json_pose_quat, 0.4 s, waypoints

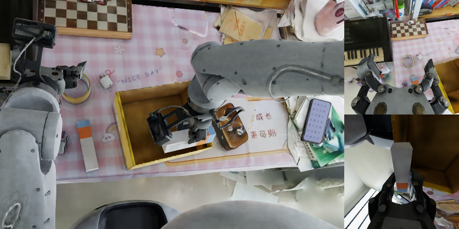R 295 -68 162, -34 -6 -94, 93 16 -34, 34. L 462 258 238, 81 -9 -57, -12 -99 -1, 121. Camera 155 192 870, 26 -29 -92, -9 -96 27
{"right": {"position": [0.295, -0.068, 0.162], "rotation": [0.111, -0.633, -0.754, 0.133], "gripper": 0.034}, "left": {"position": [0.462, 0.258, 0.238], "rotation": [0.023, 0.886, -0.053, 0.461], "gripper": 0.121}}

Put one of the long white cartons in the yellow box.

{"right": {"position": [0.291, -0.068, 0.096], "rotation": [0.106, -0.631, -0.757, 0.133], "gripper": 0.000}}
